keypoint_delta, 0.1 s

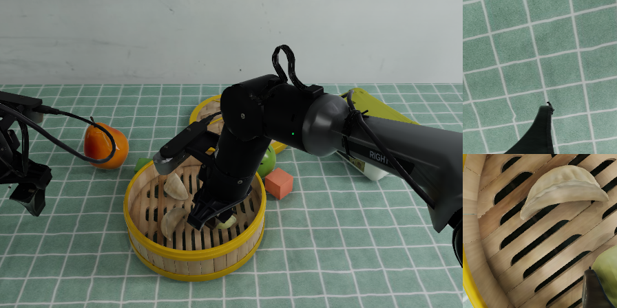R -22 452 365, -23 97 10, 53 3 85, 24. L -290 392 343, -8 99 13, 98 10 -19, 69. Camera 510, 0 67 74, 100 -1 0

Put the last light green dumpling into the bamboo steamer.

R498511500507500509494499488 L500500500504500498495499500
